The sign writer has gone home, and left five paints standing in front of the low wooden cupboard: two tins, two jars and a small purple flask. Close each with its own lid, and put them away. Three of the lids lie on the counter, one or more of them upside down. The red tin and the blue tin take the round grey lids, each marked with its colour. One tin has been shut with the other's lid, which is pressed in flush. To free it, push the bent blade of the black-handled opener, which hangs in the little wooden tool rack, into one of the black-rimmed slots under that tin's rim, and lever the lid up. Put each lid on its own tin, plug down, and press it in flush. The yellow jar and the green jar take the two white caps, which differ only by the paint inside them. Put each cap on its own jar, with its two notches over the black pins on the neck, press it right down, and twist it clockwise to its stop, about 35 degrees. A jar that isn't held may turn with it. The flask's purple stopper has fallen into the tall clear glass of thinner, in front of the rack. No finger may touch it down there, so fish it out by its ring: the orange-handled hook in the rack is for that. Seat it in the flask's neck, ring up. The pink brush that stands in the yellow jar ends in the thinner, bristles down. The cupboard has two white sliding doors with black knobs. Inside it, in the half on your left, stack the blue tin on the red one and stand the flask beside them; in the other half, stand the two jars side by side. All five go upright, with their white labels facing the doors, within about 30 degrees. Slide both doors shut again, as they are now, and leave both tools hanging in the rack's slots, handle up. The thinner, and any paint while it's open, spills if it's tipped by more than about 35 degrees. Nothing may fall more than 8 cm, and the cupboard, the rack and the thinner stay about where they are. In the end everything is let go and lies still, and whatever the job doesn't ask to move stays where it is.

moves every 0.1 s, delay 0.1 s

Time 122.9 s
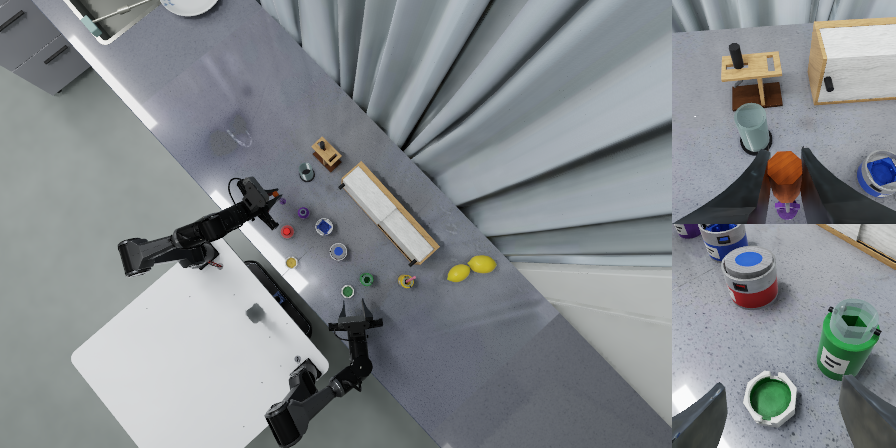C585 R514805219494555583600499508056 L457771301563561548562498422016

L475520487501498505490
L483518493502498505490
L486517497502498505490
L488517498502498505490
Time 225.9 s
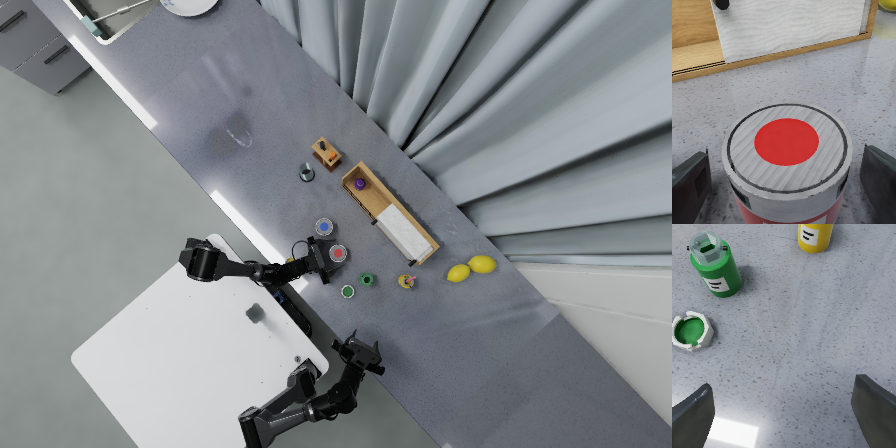C585 R523795193533574558587500451069 L503823259589532533534501406085

L501495500
L500498500500501499460
L500499500500500500460
L500500501500500500460
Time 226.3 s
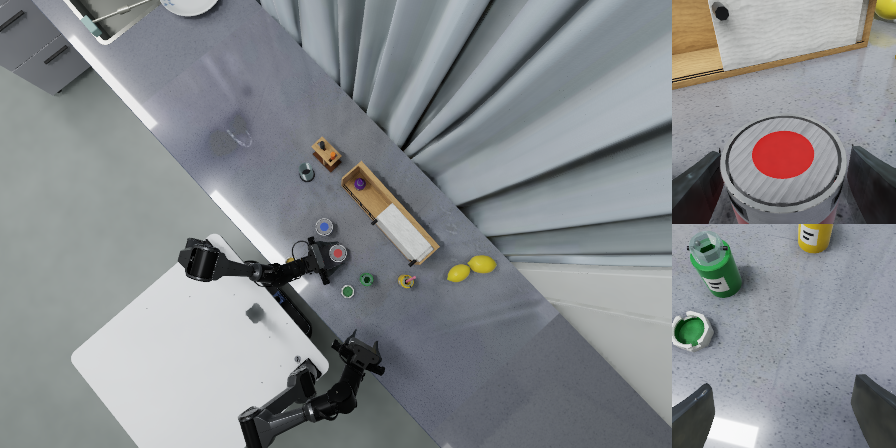C585 R523795193533574558587500451069 L504821258590531532534500406065

L499501501501500500460
L499501501500500500460
L499501501500500500460
L499487503
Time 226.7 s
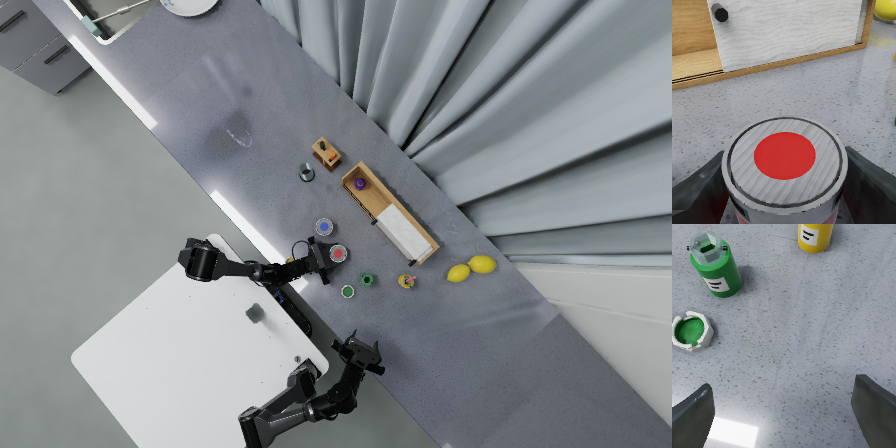C585 R523795193533574558587500451069 L504821258590531532533500406060

L499472506501499500490
L507471518502497500490
L516471531503496498490
L518475532503496497490
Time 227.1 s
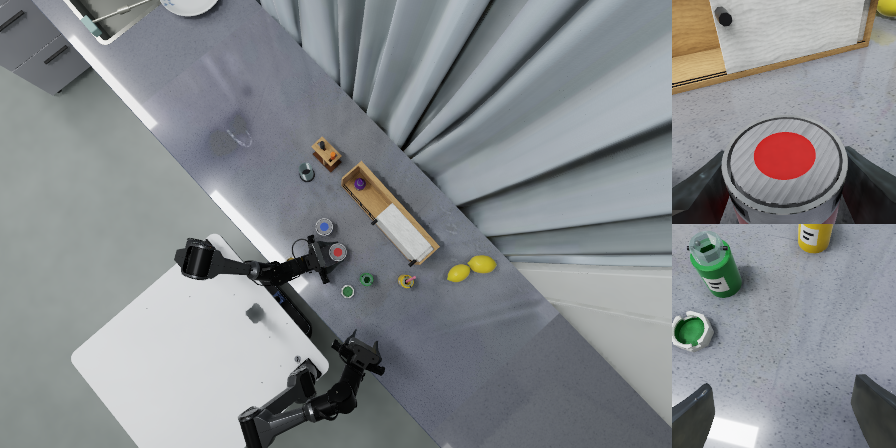C585 R523795193533574558587500451069 L504818261588534532534501406060

L517477535501496497490
L516479536501496498490
L515482533500496498490
L515484536501496498490
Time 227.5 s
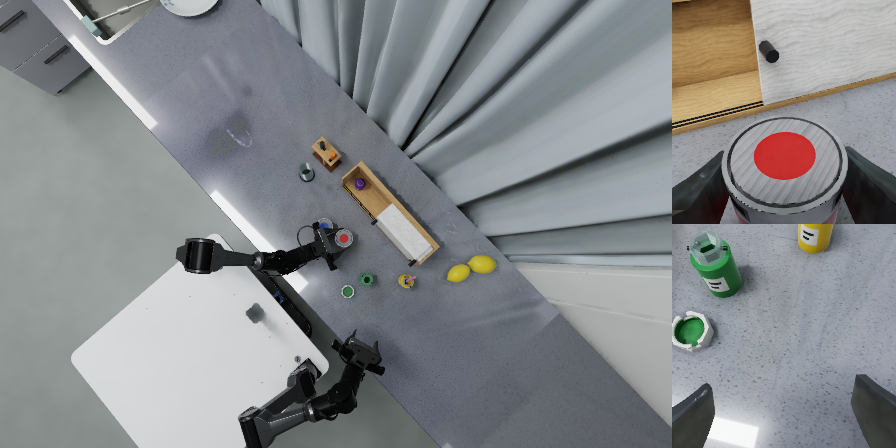C585 R523795193533574558587500451069 L509813273587533536538500408060

L514486536501497497490
L513487534501497497490
L510487522501498497490
L509489516501499497490
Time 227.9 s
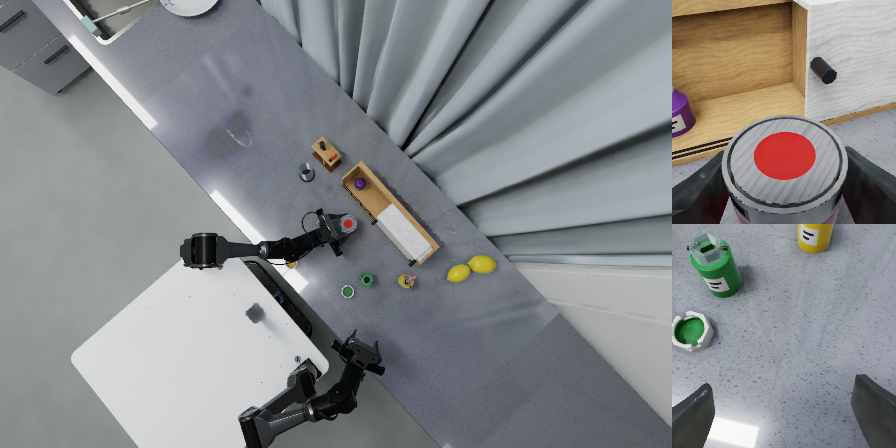C585 R523795193533574558587500451069 L512813285585534540542501409060

L508491514501499497490
L507493513501499496490
L506492514501499496490
L506490513501499496490
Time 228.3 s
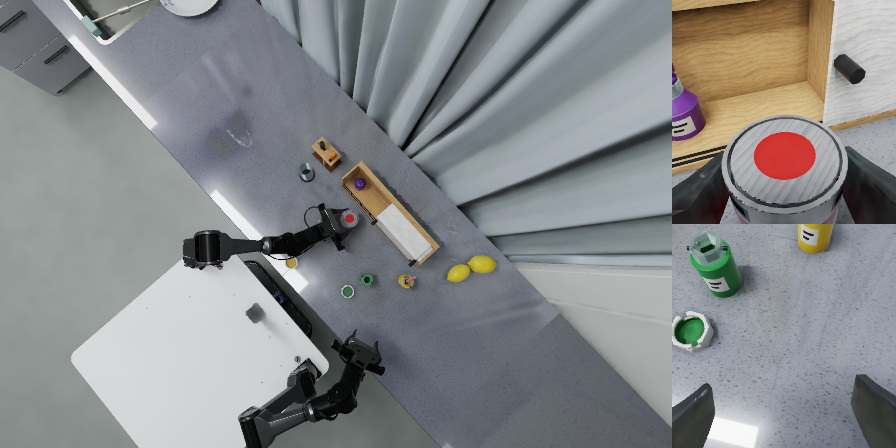C585 R523795193533574558587500451069 L514815289585535540543501410060

L505488511501499496490
L505487510501499495490
L505487510501498495490
L505488510501498496490
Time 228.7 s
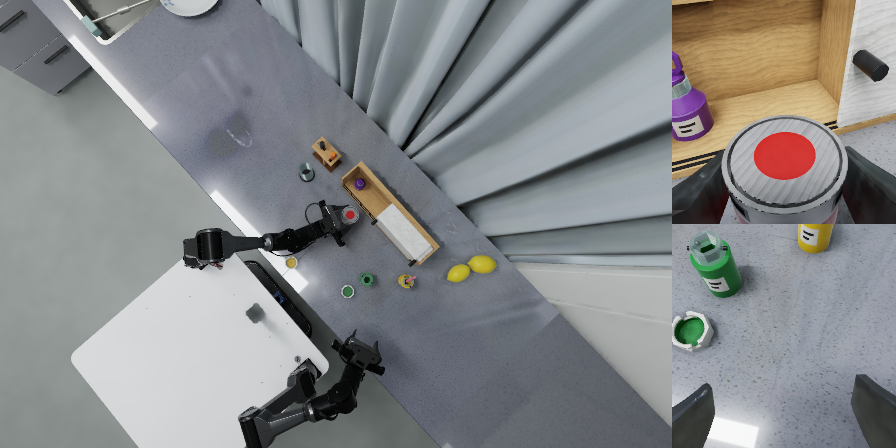C585 R523795193533574558587500451069 L514816292585535540543501410060

L504489509501498496490
L504489507501498496490
L503489505501499496490
L503489505501499497490
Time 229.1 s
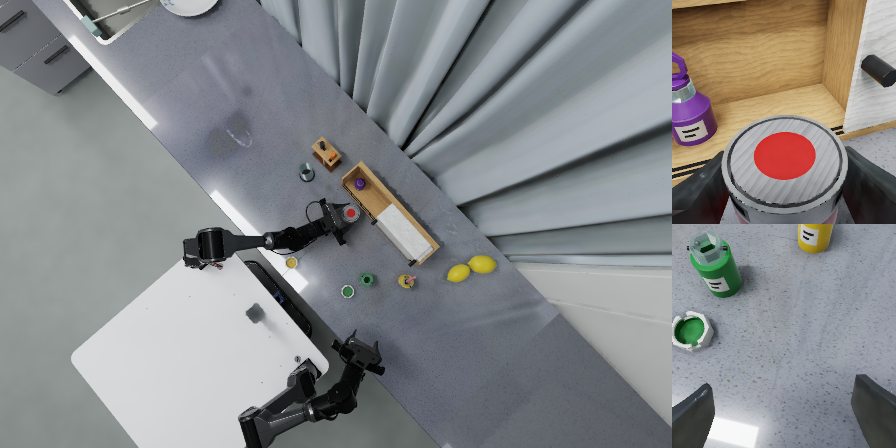C585 R523795193533574558587500451069 L515816293585534541543501410060

L502490505501498497490
L502489504501498497490
L502490504501498497490
L501490503501499497490
